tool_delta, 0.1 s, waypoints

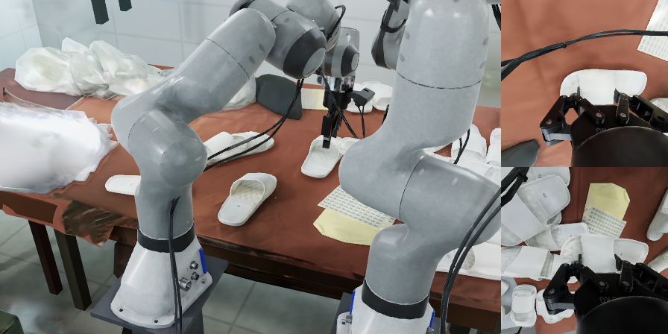R 377 632 1097, -17 98 5, -94 -17 29, 73. L 238 759 1352, -9 98 -19, -41 -21 -89, 71. Camera 792, 0 53 85, 100 1 0

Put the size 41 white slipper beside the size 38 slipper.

R502508501500501494460 L500500500500500501516
